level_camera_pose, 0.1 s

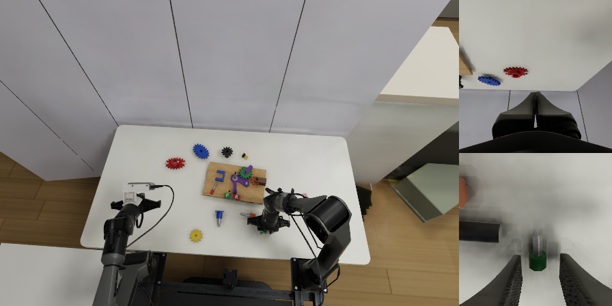R 163 1070 239, -1 97 -23, 100 0 -7, 31. L -309 905 325, -3 73 68, -100 -1 -3, 0. Camera 1091, 1 87 49, 100 -1 0
R541768310499597477600500493031 L423726331497573568400499497000

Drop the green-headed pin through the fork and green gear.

R540769310498597477600500492030
